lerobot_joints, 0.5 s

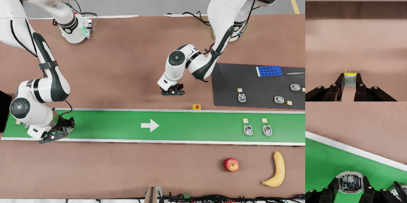R joints 5 31 3 -97 -1 128 -10, 671 -435 124, 1 -1 -100, 32 -95 1, 48. L joints -35 29 -10 -117 10 146 -51, 435 115 36, 2 1 -100, 0 -100 -1, 24. Camera 859 22 1055, -33 -1 -94, 0 100 -2
{"right_j1.pos": 4.7, "right_j2.pos": 31.3, "right_j3.pos": 2.7, "right_j4.pos": -96.6, "right_j5.pos": -1.5, "right_j6.pos": 128.4, "right_j7.pos": -9.9, "right_grip.pos": 53, "left_j1.pos": -34.8, "left_j2.pos": 29.3, "left_j3.pos": -9.7, "left_j4.pos": -116.8, "left_j5.pos": 10.2, "left_j6.pos": 146.2, "left_j7.pos": -50.8, "left_grip.pos": 27}

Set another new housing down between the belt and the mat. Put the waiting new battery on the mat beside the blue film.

{"right_j1.pos": 10.8, "right_j2.pos": 27.5, "right_j3.pos": 3.6, "right_j4.pos": -100.9, "right_j5.pos": -1.2, "right_j6.pos": 128.6, "right_j7.pos": -1.0, "right_grip.pos": 9, "left_j1.pos": -28.6, "left_j2.pos": 16.8, "left_j3.pos": -11.0, "left_j4.pos": -130.2, "left_j5.pos": 6.0, "left_j6.pos": 146.8, "left_j7.pos": -43.6, "left_grip.pos": 0}
